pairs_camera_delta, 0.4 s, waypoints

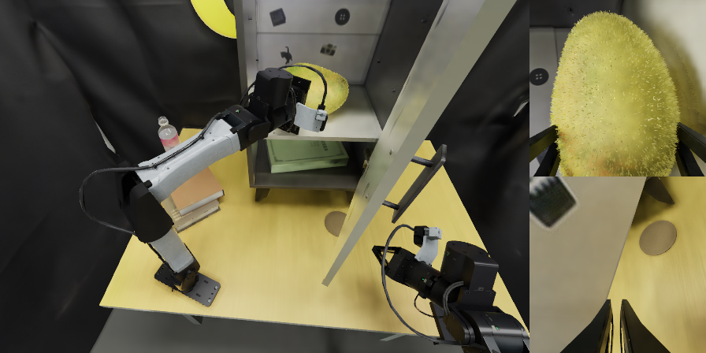R 277 179 591, -38 -23 90, 79 43 44, 10. L 102 -206 660, 55 -46 70, -13 78 61, 94. Camera 781, 0 -64 -77

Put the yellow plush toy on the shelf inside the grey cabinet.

R: position x=-15 y=-21 z=-36 rotation rx=+14.5 ry=+1.0 rz=-18.7 grip=-1 | L: position x=+1 y=-7 z=+3 rotation rx=+2.0 ry=-0.6 rz=-2.4 grip=-3
